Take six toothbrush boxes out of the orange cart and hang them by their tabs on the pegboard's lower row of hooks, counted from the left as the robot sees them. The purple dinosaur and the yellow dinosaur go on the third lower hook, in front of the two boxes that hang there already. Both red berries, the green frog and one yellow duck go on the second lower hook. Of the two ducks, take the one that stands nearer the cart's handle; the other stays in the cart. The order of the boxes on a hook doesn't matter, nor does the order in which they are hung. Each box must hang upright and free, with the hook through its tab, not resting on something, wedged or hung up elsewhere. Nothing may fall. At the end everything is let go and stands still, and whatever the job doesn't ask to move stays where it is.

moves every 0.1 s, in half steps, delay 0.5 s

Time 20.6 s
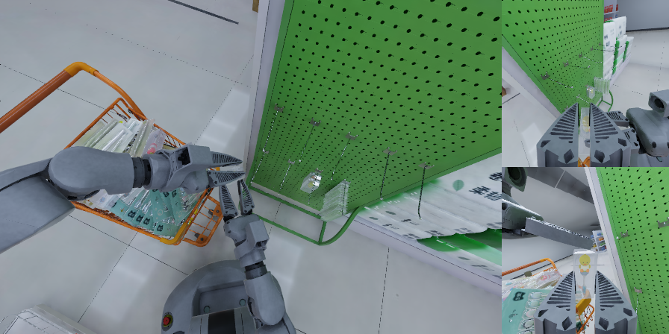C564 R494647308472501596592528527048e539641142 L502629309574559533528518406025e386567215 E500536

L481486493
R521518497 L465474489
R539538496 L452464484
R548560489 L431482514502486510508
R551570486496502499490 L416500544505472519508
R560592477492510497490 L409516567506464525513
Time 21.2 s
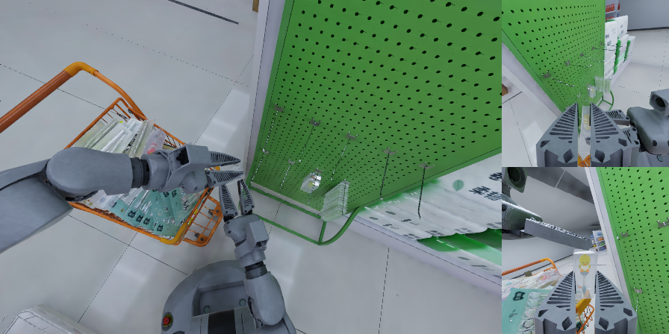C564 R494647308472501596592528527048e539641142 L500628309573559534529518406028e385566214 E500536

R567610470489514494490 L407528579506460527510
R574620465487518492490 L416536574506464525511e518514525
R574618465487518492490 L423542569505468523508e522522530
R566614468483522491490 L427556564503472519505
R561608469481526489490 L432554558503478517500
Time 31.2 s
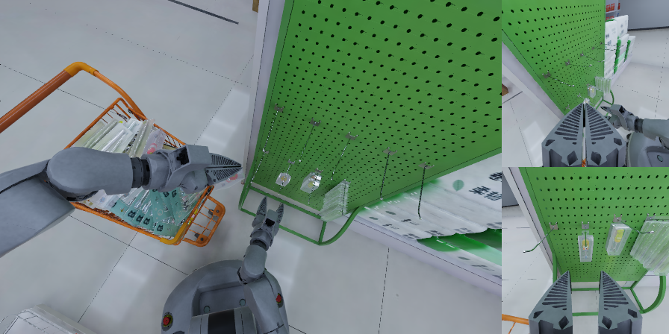C564 R541719308533553578592502460071e535645163 L500629309573559534529518406001e386571215 E500536

R436386470528472514500e538476449
R441392477524476514500
R434396480524476514500
R428400481523476512500
R424402482521478511500
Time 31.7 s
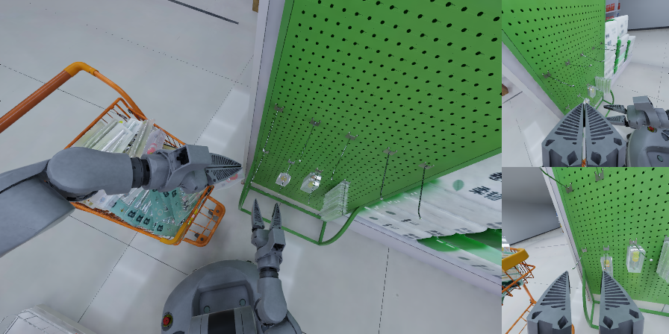C564 R526690300502533594597523490077e550642141 L500629309573559534529518406001e386571215 E500536

R424400484522478514500
R424398484522478514500
R455438491513488508500
R484476498504496503500
R492494499
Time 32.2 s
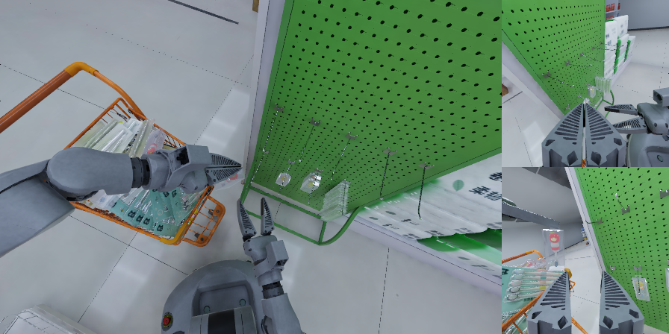C564 R510662295478511597593533518078e558638134 L500629309573559534529518406001e386571215 E500536

R492498499e490500497
R494500499
hold
hold
hold
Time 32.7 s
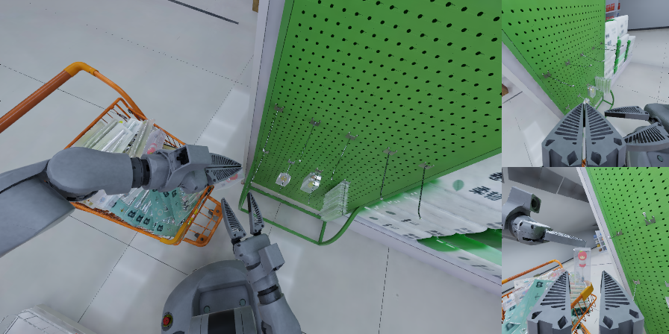C564 R499647293467498594588536532078e560638134 L500629309573559534529518406001e386571215 E500536

R492500515
R483498532496500497500
R477494543497500495493
R475488543498500498493
R479492543500500500490
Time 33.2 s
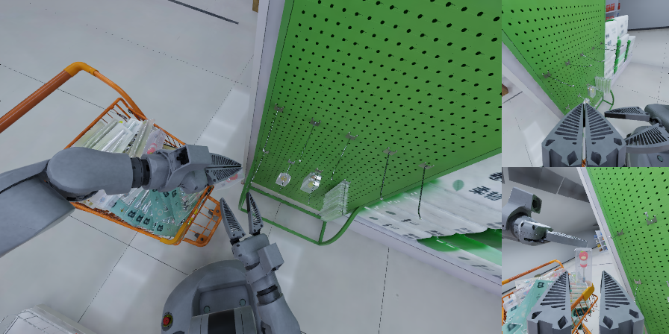C564 R498647293466498594587536532078e559639135 L500629309573559534529518406001e386571215 E500536

R481496544500500500494
R485498532500500500460
R487498520500500502460
R494500511498500502460
R497502506498500502460 L503502494
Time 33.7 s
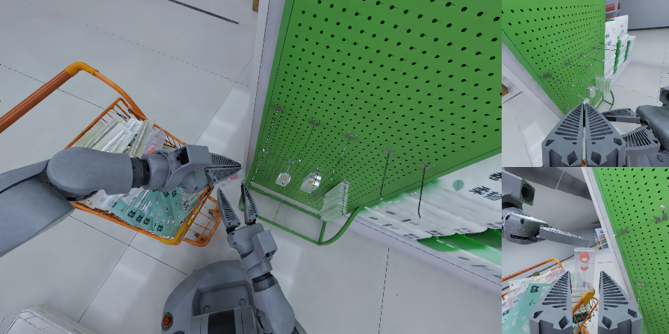C564 R495647301466501594588535531068e556642141 L500629309573559534529518406001e386571215 E500536

R500502502500500502460 L503502494
L503502494
L503502494
L503502494
L503502496
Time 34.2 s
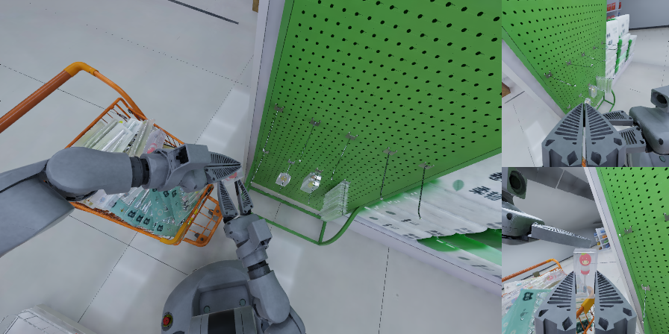C564 R492646307466501594588534532045e554644147 L500629310573559535530519406001e386571214 E500536

L503502496
L503502496
L503502496
L503502496
hold
L502500498498500500529
L502500498498500500529
L497502504500500502519
L493502507
L493500507
L495500507
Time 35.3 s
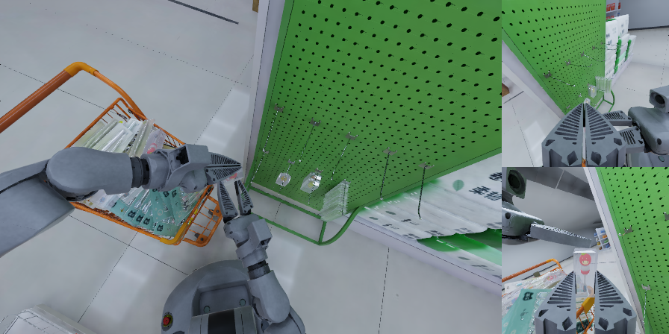C564 R492647307466501594588535532045e554644147 L500629309573559534529518406006e386571215 E500536

L497500506
L490494500
L483488495
R518518499498502498490 L468474487
R537536498496504497490 L457466479500498500500
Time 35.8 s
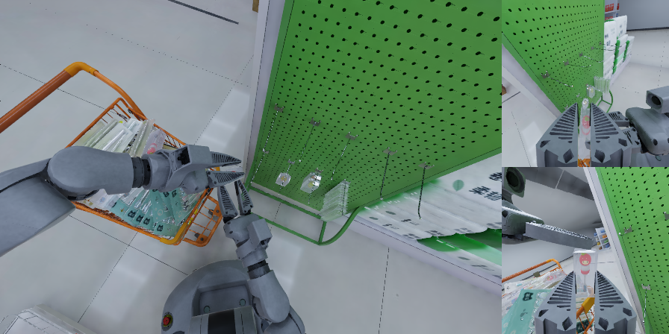C564 R492647307466501594588535532045e554644147 L501629309573559533528517406028e386570215 E500536

R548554493493508495490 L439484503501490506508
R548562489491512493490 L423508525504482513508
R562588481484524485490 L413530551505474519513
R571608474477532480490 L409546565507468523510
R560620465473534480490 L415552564507470521511e505518507
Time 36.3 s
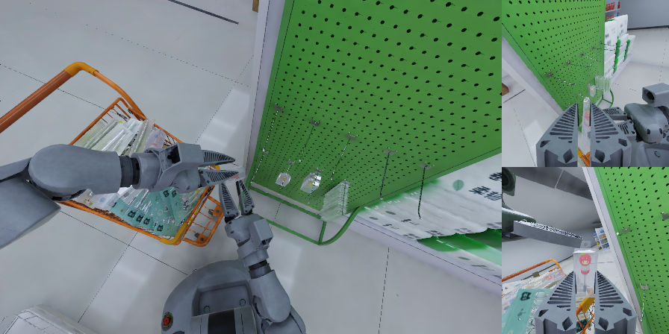C564 R494648307467502594589535530045e554644146 L496626308573560534529518406028e384569212 E500536

R560620463473536480490 L424554557505476519508e509526509
R556616466472534482490 L434564548502480514505
R553608470474532482490 L438562547502482510500
R554608476476530482490 L450552537501488508500
R554614480476530482490 L463542529501492506500
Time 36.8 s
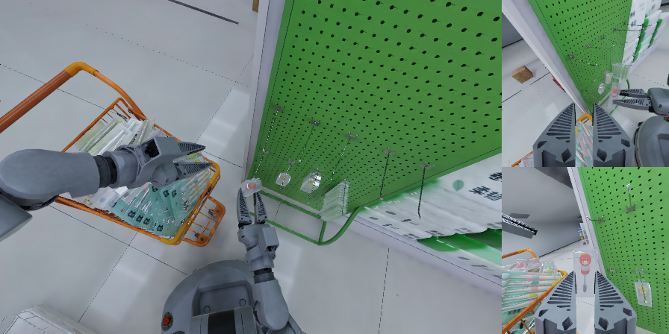C564 R511668304488517598596527507045e551642141 L474631319554567551545528415043e380567208 E500536

R552608488480526485490 L485518516
R553598496484524487490 L499508504
R541566512491516491490 L502500500
R526540528497506495490
R522524540
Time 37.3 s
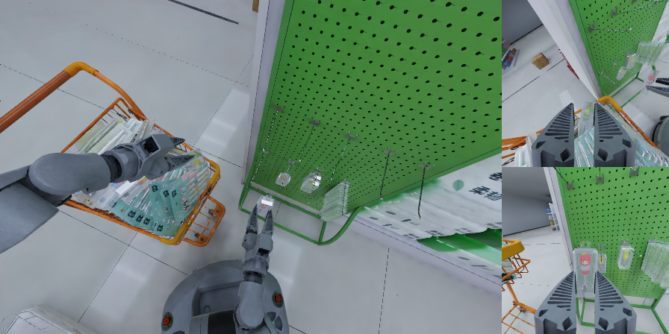C564 R527698296522538590596508473045e538641142 L458644331537571560554536424048e382571210 E500536

R517520545
R510508530
R504500513
hold
hold
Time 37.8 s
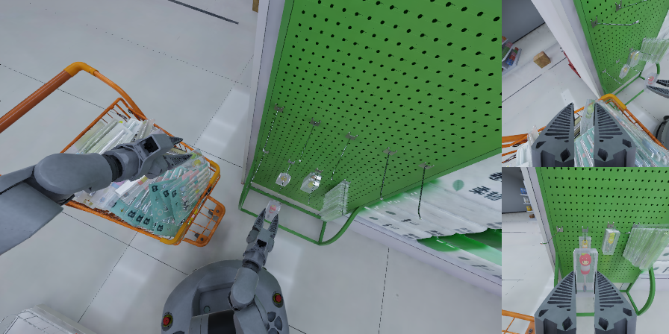C564 R538718297538545581591497459045e531642153 L457645332536571561555537425048e383572211 E500536

hold
R501502504 L508510503503504505489
R501502504 L515520506509508509489
R501502506 L521522505510510512481
R503502509 L524522504510510512488
R505502509 L523520508509510509486
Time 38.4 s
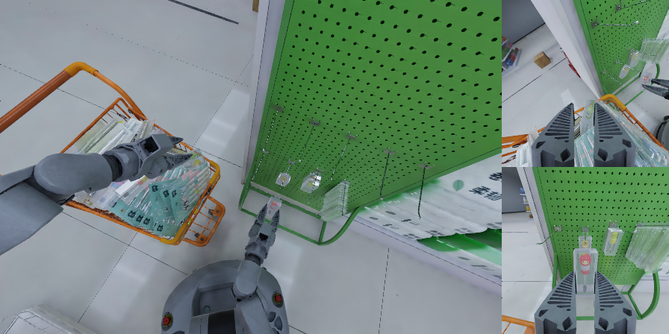C564 R539720302538545581591497459045e531644158 L457645332536571561555537425048e383572211 E500536

R504500511 L523522510507508507491
R506502511 L518524517504504503495
R506502513 L517526523
R506504511 L513522522
R504504511 L511520518
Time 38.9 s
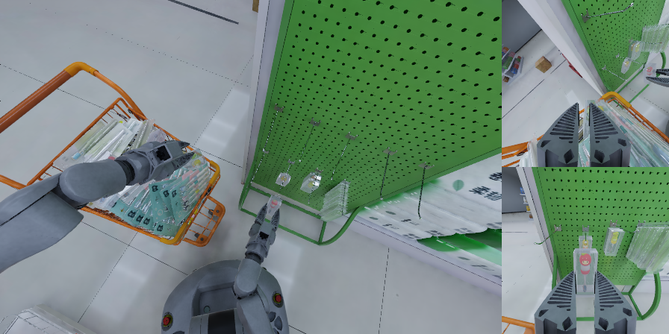C564 R540720303538545581591497459045e531644160 L460651334534569564546547425022e384574213 E500536

R504506511 L507512509500500500484
R506506511 L503506505500500500484
R506508513
R506506515 L502502502
R505504509e510504512
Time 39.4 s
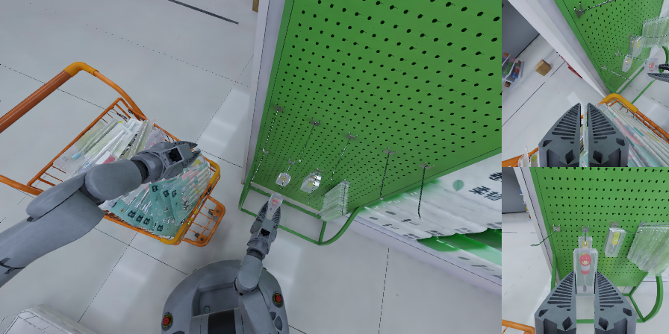C564 R541721306538545581591497459045e531644162 L464656338534568565543550425015e388577216 E500536

Re509504505
hold
R496498499
R496498499
R496498499
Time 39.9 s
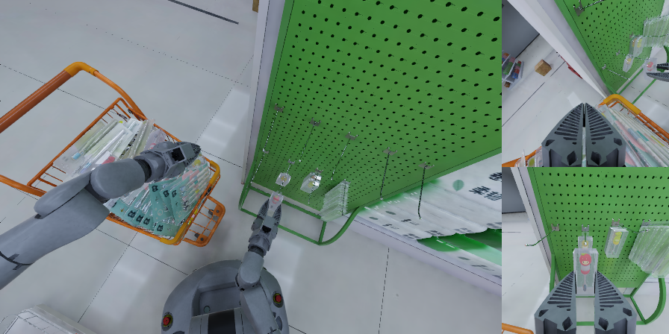C564 R543722308538545581591497459045e531645165 L464657339534568565543550425001e389578217 E500536

R496500499
hold
hold
hold
hold
R502502512 L514482498
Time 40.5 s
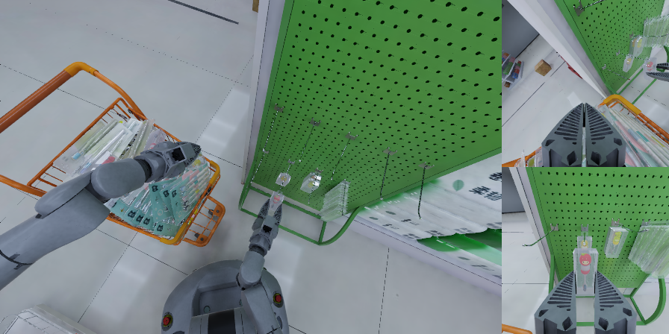C564 R543722309538545581591497459045e532645166 L465657339534568565543550425001e389577217 E500536

R504506525502502500490 L529464494
R514506541506502499490 L538442490
R521504550509500497490 L536434487
R524502554509500497490 L528416478
R524502554509500497490 L521402469
R524502554509500497490 L524404461498504498499
R524502554509500497490 L531416454495508493499
R521500550509500497490 L556434442491516482499e486492486
R519500545507500497490 L577450431484522473499e486508486
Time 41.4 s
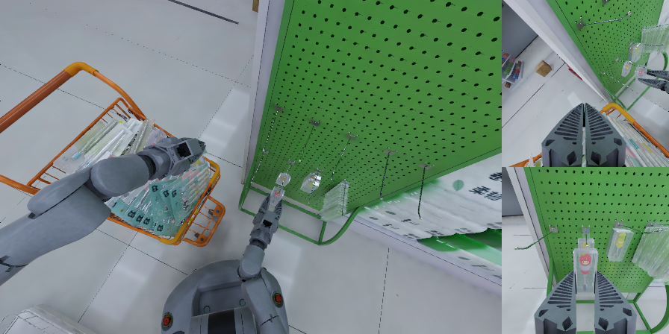C564 R545724316539541583591497459045e531645174 L471647337534568565543550425001e390574218 E500536

R512498528504500499522 L591490421479526468499
R504496513502500500522 L590508427477528464499
R498498498500500502520 L575524437481526469499
R496500487498500502505 L561528449484522473499
R484504449 L535518469488512484499
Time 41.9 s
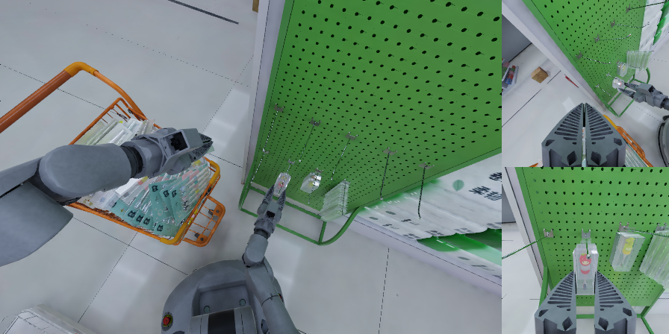C564 R550725328540534585591497459045e531644189 L481626326545568558541542419001e387568216 E500536

R470502417494500501500 L512506488495504493499
R461504401491500503500e513514389 L505498495
R463504399491500503500e510506396 L503498496
R468490408495496503505 L503496496
R462476417499492506505 L503496496
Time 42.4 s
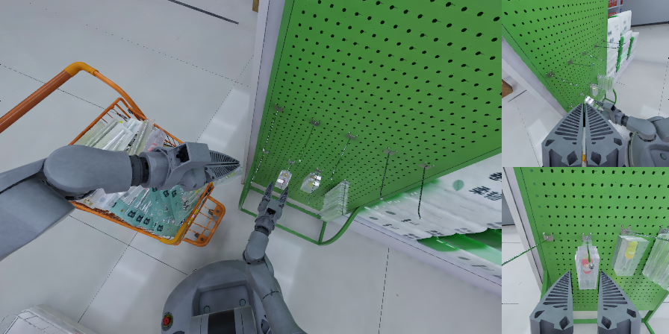C564 R550723329540533586591498458065e530643189 L499629311572560535530519407001e386574215 E500536

R457436437508480511506 L502496498
R450400454516468517505
R451386460519464519506
R449384464520462517505
R444384469520464517506
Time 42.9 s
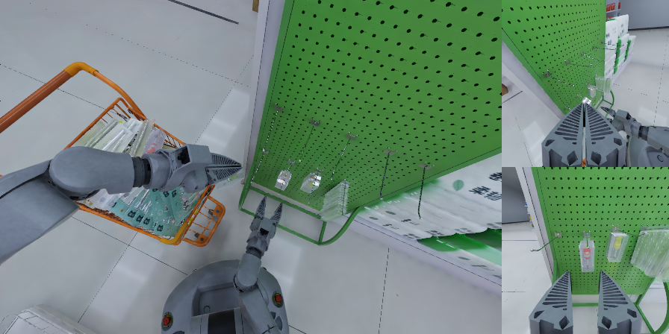C564 R540719308537536585592500460069e534645165 L501629310573559534529518406001e386576215 E500536

R443382473520466517500
R443388479520470515500
R444392483518472513500e530486474
R438396484516474513500e519490483
R435402486514478512500
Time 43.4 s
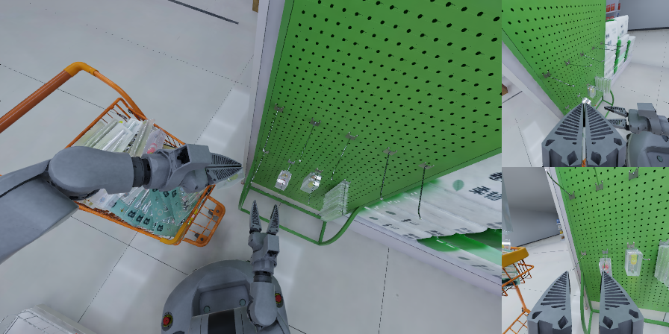C564 R526691300506525597597519489077e549642142 L501629310573559534529518406001e386576215 E500536

R429404487514476512500
R423404486514474514500
R455442493509486507500
R484482498
hold
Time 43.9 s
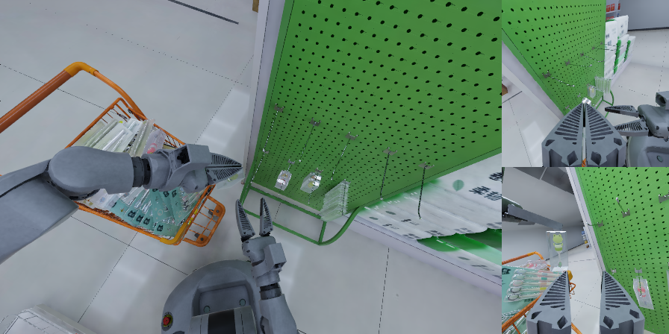C564 R509662295479507598593532518080e559639134 L501629310573559534529517406001e386576215 E500536

hold
hold
R492500515501502496496
R485500532501506492500
R483500542501506492492
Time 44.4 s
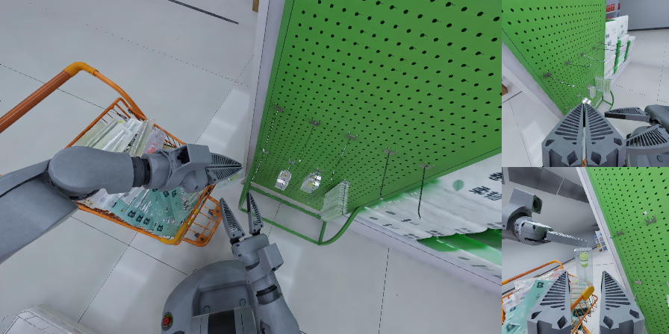C564 R498647293467497594587537532080e561639136 L501629310573559534529518406001e386576215 E500536

R483500544501504494495
R485500544501502496492
R485498544500502498494
R491498533500502500460
R495500519500500500460
R497502510500500500460
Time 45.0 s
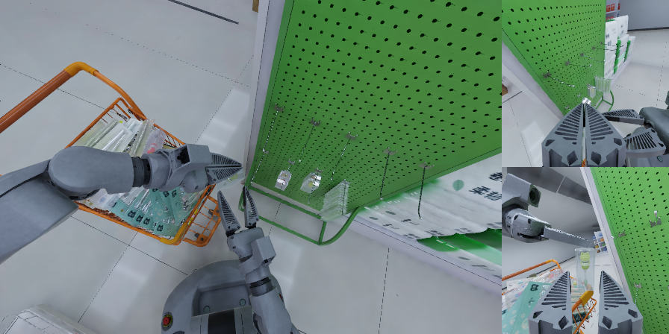C564 R495647299470498595590532529071e558641140 L501629310573559534529518406001e386576215 E500536

R497504504500500500460 L501502496
R498504502500500500460 L501504496
L501504496
L501502496
L501502496
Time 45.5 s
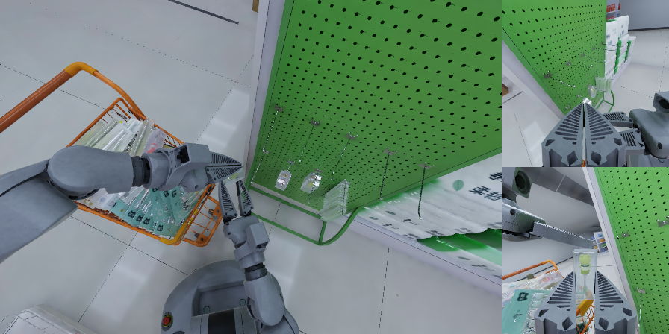C564 R493646307471498596591531528045e554644147 L501629310573559534530518406001e386575215 E500536

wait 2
L500502498500500500529
L500502498500500500529
L500502502500500500519
L497500506
L497500508
L497498506
